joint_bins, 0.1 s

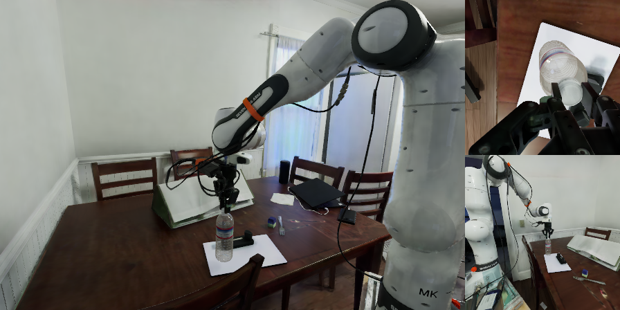R joints -16 4 11 -129 1 134 107, 527 -47 235, -1 2 -100, 93 -38 -2, 28. Camera 89 553 589, 55 -81 -21, -82 -57 2

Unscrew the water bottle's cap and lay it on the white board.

128 129 128 128 128 129 129 0
